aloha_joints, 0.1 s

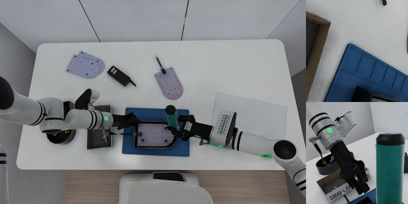R joints 3 90 -121 -93 111 43 -75, 283 -48 161, 29 84 -45, 89 -41 -20, 32. L joints -83 -78 41 -89 96 33 -109, 302 96 85, 12 -57 -81, 40 -72 56, 16. Camera 157 -2 852, 28 4 -96, 2 -100 -3
[-1.447, -1.367, 0.714, -1.556, 1.674, 0.580, -1.901, 0.26, 0.056, 1.569, -2.113, -1.623, 1.933, 0.743, -1.303, 0.51]

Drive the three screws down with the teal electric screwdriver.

[-1.434, -1.356, 0.693, -1.548, 1.708, 0.564, -1.487, 0.25, -0.031, 1.721, -2.031, -1.503, 2.026, 0.850, -1.641, 0.00]
